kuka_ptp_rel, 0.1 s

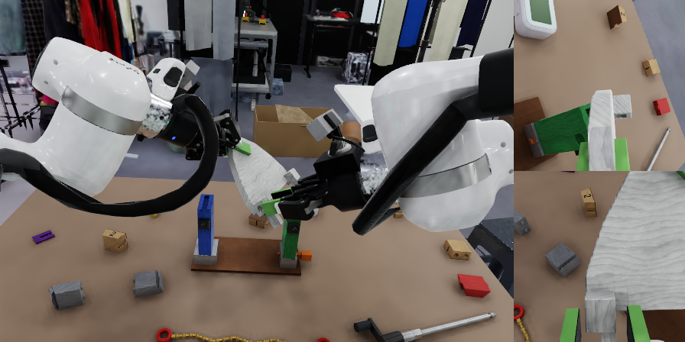R joints 45 -26 -2 -149 91 163 -98, 397 -39 245, 37 77 -52, 89 -46 -5, 34. L joints -38 -12 5 -131 -75 155 34, 504 25 287, 36 -77 -53, -26 -63 73, 15. Camera -115 16 593, 87 -3 -49, -1 -100 6

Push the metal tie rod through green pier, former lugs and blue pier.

R: PTP_REL {A1 -2.00, A2 -1.30, A3 -0.83, A4 -0.70, A5 -7.17, A6 -3.68, A7 8.10}
R: GRIP(34.9)
L: GRIP(0.0)
